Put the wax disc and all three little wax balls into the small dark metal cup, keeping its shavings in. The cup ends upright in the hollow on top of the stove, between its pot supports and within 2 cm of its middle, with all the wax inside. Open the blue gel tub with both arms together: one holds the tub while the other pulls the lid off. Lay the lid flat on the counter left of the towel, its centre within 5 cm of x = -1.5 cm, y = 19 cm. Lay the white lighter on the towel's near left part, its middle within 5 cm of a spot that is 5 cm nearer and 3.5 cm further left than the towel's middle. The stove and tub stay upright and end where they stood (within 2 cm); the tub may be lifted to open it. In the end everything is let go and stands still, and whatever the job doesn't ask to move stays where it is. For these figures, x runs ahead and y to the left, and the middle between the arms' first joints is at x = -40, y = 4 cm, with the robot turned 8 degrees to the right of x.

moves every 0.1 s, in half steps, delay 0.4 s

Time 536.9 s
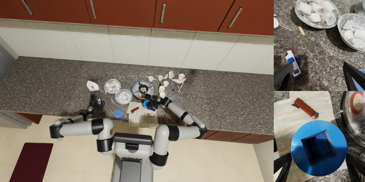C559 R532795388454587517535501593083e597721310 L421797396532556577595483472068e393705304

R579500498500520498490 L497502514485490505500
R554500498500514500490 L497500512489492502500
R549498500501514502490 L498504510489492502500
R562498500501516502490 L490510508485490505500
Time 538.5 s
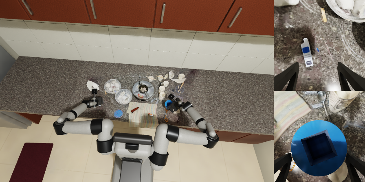C559 R580796389466587535571499571083e604709296 L415801402507583555599490502059e395709312

R517536541 L503484540491490504500
R505554524 L499504520486490505500
R493560513 L501512513486494507500
R492536506 L507502512493498504500
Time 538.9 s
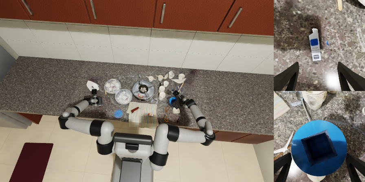C559 R590798398467587537573499568083e603716301 L412806402500590543599495512059e401707320

R495522505 L506512510
R498514508 L500528502498498501500
R499522506 L497536497e518512519
R498522501 L503532495e521508517
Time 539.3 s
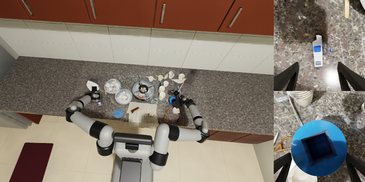C559 R593809402467587536573500568083e600724306 L411806406494593536598499518059e409705328

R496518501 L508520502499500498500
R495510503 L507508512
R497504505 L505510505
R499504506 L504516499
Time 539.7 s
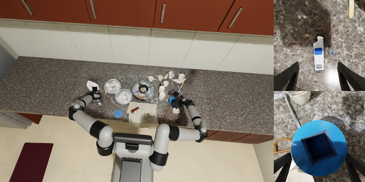C559 R593813403467587537573499568083e599728307 L410811405492594533598502519059e412706331

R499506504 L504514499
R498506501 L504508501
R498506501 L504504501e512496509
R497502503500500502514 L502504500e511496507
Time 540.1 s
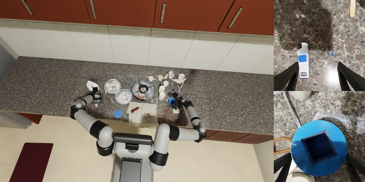C559 R593816403466587536573500568083e598730307 L411813406492594534598501520059e413707333

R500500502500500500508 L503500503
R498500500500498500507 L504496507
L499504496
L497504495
